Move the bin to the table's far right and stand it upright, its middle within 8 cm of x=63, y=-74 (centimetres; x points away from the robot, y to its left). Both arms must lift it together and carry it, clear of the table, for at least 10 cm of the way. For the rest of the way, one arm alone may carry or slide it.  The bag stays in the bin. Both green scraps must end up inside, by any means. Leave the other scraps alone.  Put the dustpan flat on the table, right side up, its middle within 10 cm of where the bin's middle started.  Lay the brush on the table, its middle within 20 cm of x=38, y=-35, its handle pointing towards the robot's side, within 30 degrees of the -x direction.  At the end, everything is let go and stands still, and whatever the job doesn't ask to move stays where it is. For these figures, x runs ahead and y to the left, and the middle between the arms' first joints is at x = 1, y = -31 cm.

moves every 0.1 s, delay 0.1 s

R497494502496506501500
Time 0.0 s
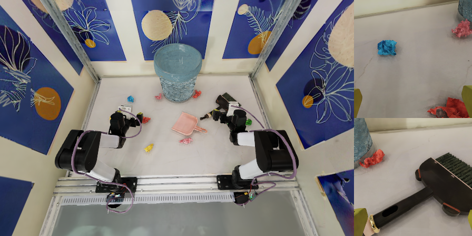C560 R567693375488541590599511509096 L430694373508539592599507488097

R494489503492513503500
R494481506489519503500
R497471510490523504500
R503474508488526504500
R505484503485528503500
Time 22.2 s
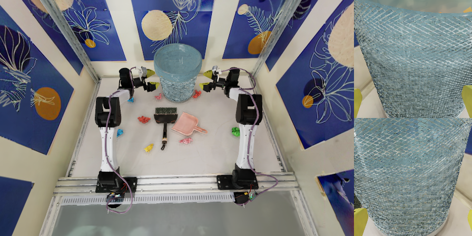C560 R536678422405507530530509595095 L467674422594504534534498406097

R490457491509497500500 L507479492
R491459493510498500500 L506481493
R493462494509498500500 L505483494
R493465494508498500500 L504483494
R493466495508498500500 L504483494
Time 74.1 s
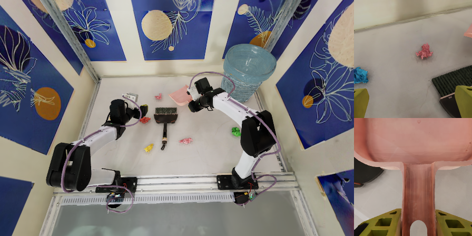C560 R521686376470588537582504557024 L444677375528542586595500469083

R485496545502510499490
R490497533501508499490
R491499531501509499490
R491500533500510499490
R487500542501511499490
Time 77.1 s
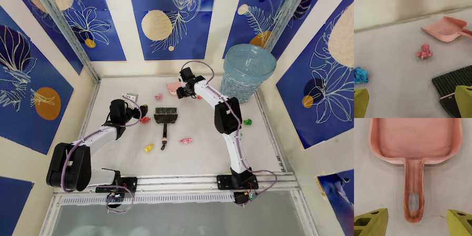C560 R509695407481588544594503535054 L444677375528542586595500469083

R555490494496507497500
R559490496497508497500
R555483498499507498500
R551478498501506499500
R549479498501505500500
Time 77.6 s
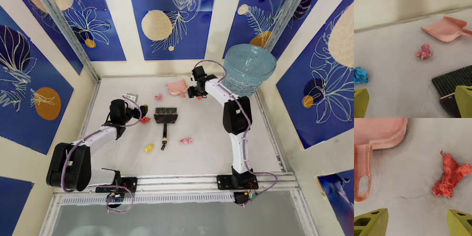C560 R529694405488590542597502524054 L444677375528542586595500469083

R549482498501504500500
R546484499501504500500
R533484500
R523488503502501501460
R517491505503500501460
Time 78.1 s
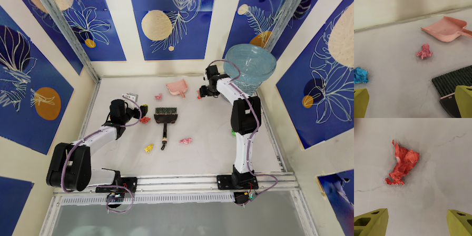C560 R547694405494591541599500514045 L444677375528542586595500469083

R515493506503500501473
R515495507503501501493
R514495509503501501500
R512497509
R511499508
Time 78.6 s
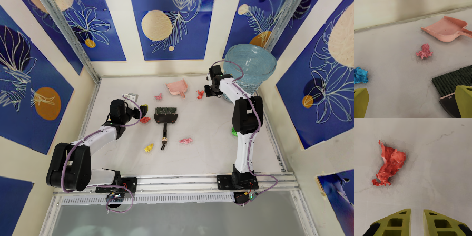C560 R551695406495591541599500512008 L444677375528542586595500469083

R510501508502500501500
R510503508
R510505507
R508505506
R506506505
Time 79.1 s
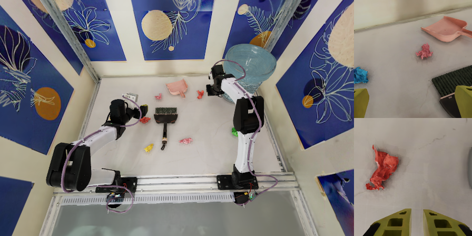C560 R553695407495590542599500510008 L444677375528542586595500469083

R504506504
R503506503
R503506503
R504507503
R504507503
R504507503
R504506503
R504506503
R503506502
R502505502
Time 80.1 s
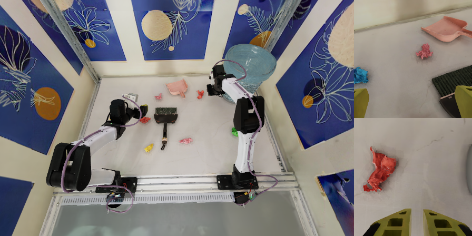C560 R554695408495590543599501510008 L444677375528542586595500469083

R502505502
R502505502
R502505502
R502505502
R502504501
R502502501
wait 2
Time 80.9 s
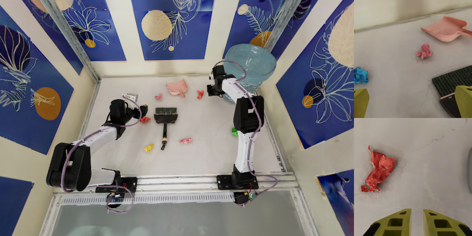C560 R554696408494590542599501511008 L444677375528542586595500469083

hold
R500513507
R499526514
R499526514
R497525516
R496517520503501500500
R493512523505501501500
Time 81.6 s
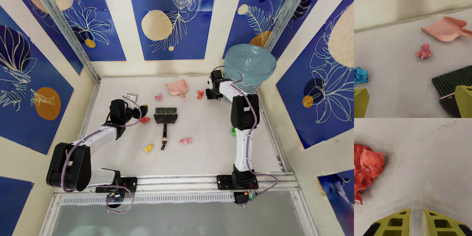C560 R554709410495592538599501511008 L444677375528542586595500469083

R490511523505501501500
R485504517504500501500
R481505510
R484505503
R481505500
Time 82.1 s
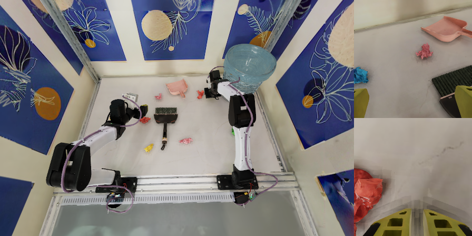C560 R553712416494590543599501511008 L444677375528542586595500469083

R480506499
R480506499
R484506498
R486506497
R486506496498502499500
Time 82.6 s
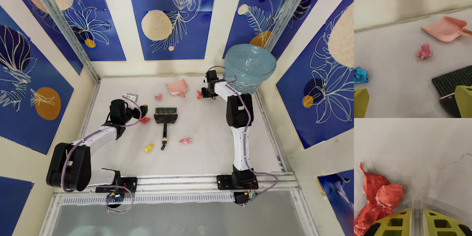C560 R548712417493590544599502512008 L444677375528542586595500469083

R485506496498502499500
R483507496498502499500
R486507496497501499500
R489507497497501499500
R492507497497502499500
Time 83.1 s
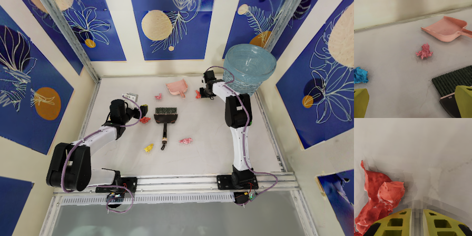C560 R545712417493589545599502512008 L444677375528542586595500469083

R494507495497502499500
R495507495497502499500
R495507495497501498500
R494507495497501498500
R495507495497501498500
R495507495497501498500
R495507495497501498500
R495507495497501498500
R495507495497501498500
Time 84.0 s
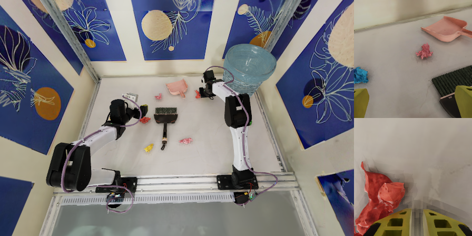C560 R545712418493589545599502512008 L444677375528542586595500469083

R495507495497501499500
R497507494496501499500
R500507493496501499500
R501507493496501499500
R501506493496501499500
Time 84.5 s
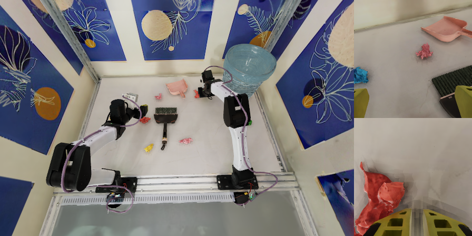C560 R543712418494589545599501511008 L444677375528542586595500469083

R501507493496500499500
R505484486496500499500
R508461480496500499500
R516444467496499499500
R523428457497498499500
R519432469502498500540
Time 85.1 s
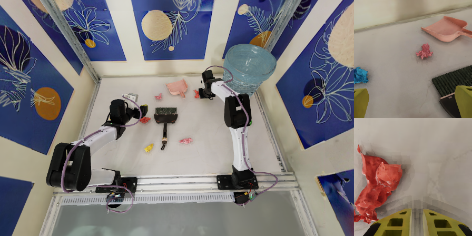C560 R545709412495592539599500511008 L444677375528542586595500469083

R520440472504497501540
R523458469503496501540
R528470459500496501540
R522470470502496502533
R520463473505495502514
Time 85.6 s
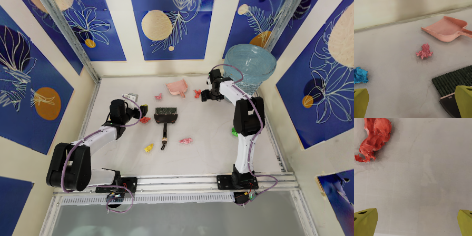C560 R552698398496594535599499513081 L444677375528542586595500469083

R519461472506494502500
R522462465505494502500
R518463475506495503500
R518465473505495502500
R519469468504494502500
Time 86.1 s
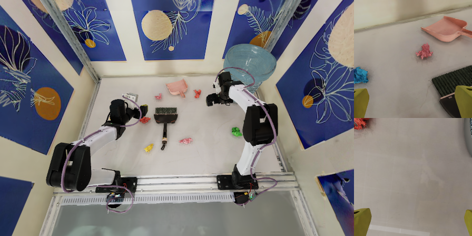C560 R559693388495594534599499516089 L444677375528542586595500469083

R522472459502493502500
R518472467503494502500
R517472467503494502500
R516475463503494502500
R520477455502494502500
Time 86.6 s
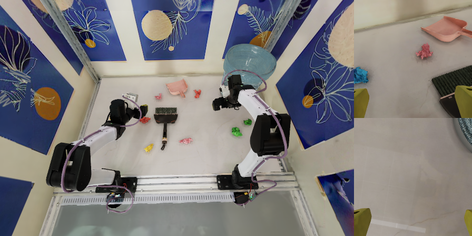C560 R567688376493594534598500521089 L444677375528542586595500469083

R517478464502494501500
R516478465503494501500
R516481462502493502500
R519482453501493502500
R515482462502494502500
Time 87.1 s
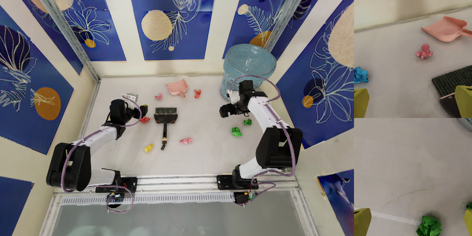C560 R575685363492594532597500524089 L444677375528542586595500469083

R512482463502493502500
R512485460501492502500
R516486453500492502500
R511486460501493501500
R509490460501492502500
